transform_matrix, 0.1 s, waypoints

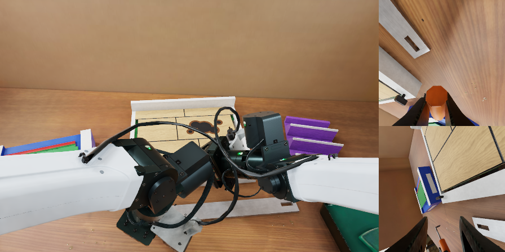R 347 -5 126, 39 77 -50, -22 -45 -87, 39. L 226 92 95, 30 19 -93, -88 43 -19, 17. Camera -19 8 590, 72 0 -69, 3 -100 3
right matrix: 0.893 -0.224 0.390 0.347 -0.450 -0.447 0.773 -0.005 0.001 -0.866 -0.500 0.126; gripper: 0.039
left matrix: -0.367 -0.880 0.301 0.226 -0.881 0.433 0.192 0.092 -0.299 -0.194 -0.934 0.095; gripper: 0.017

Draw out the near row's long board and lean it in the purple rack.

right matrix: 0.894 -0.221 0.389 0.348 -0.447 -0.445 0.776 -0.004 0.001 -0.868 -0.497 0.126; gripper: 0.038
left matrix: -0.335 -0.918 0.211 0.255 -0.940 0.310 -0.141 0.092 0.064 -0.246 -0.967 0.150; gripper: 0.002
